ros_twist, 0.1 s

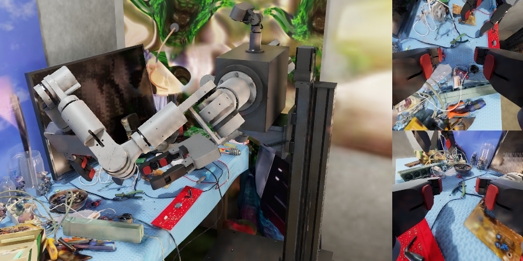R 362 146 76, 65 69 -33, 73 -68 1, 106. L 431 339 151, -3 -57 -82, -100 1 2, 106. Camera -420 1593 866, 35 -87 -34, -93 -37 0

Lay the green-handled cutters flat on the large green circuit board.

right_twist: {linear: {x: 0.037, y: -0.007, z: -0.030}, angular: {x: 0.00, y: -0.08, z: -0.30}}
right_gripper: {position: 0.106}
left_twist: {linear: {x: 0.000, y: 0.000, z: 0.000}, angular: {x: 0.00, y: 0.00, z: 0.00}}
left_gripper: {position: 0.106}
